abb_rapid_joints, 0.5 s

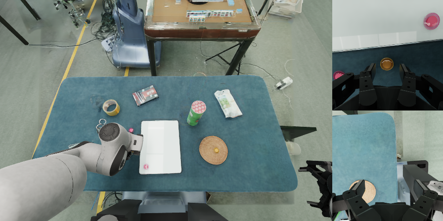R joints -16 -44 -23 -153 -17 110 19, 245 -472 316, 0 -1 -100, -100 1 0, 85. L joints -15 6 4 -158 -2 164 40, 381 180 49, -1 0 -100, -100 7 1, 44. Camera 255 -27 860, 40 4 -91, 4 -100 -2
T_ROB_R: MoveAbsJ [-15.6,-44.5,-23.1,-152.7,-17.2,109.8,19.2], vmax, fine, tool0;
T_ROB_R: g_MoveTo 85.0;
T_ROB_L: MoveAbsJ [-14.8,6.5,4.0,-157.8,-1.6,163.9,39.5], vmax, fine, tool0;
T_ROB_L: g_MoveTo 44.0;

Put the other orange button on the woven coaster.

T_ROB_L: MoveAbsJ [-14.4,9.4,3.6,-157.4,-2.9,166.7,40.8], vmax, fine, tool0;
